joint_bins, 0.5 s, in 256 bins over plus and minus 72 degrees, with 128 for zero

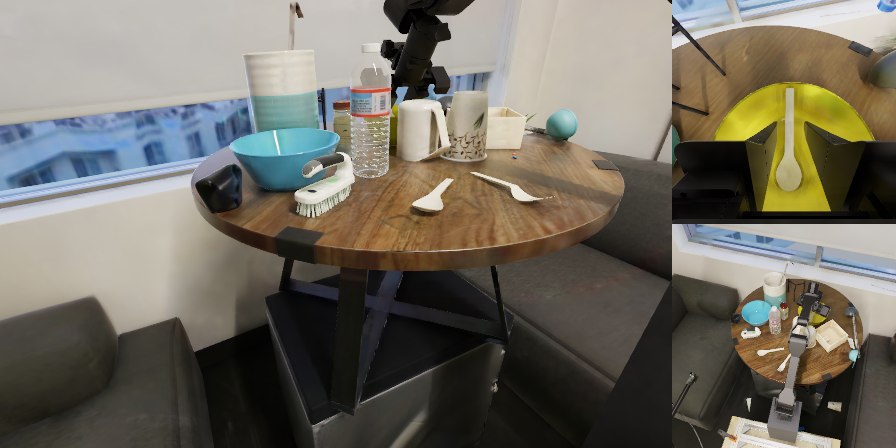R joints -3 140 121 -35 9 14, 610 -63 70, 57 -18 -80, -35 -94 -3, 31. Camera 40 492 186, 74 -49 -46, -57 -82 -4

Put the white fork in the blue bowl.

132 96 106 105 122 134 92
